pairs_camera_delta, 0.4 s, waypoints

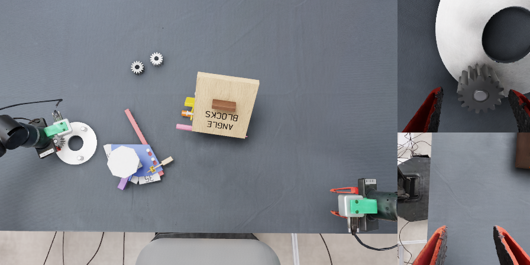R 324 160 715, -55 9 83, 1 -99 12, 39. L -453 25 962, 1 11 99, 43 90 -10, 60. Camera 995, -1 -11 -99

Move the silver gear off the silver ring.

R: position x=+0 y=+0 z=+0 grip=+1 | L: position x=+1 y=+3 z=+12 rotation rx=+0.0 ry=+0.0 rz=+0.1 grip=+1
